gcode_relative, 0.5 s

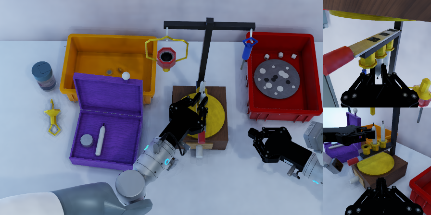R 502 -102 118, 55 81 -18, 83 -56 0, 0. L 563 16 162, 83 -56 -1, 56 83 0, 11. Camera 97 94 1056, 44 1 -90, 3 -100 0

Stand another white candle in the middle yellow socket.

T2 G91 G1 X-0.3 Y0.3 Z-0.6 A-0.1 B-0.4 C-0.1 S23.1
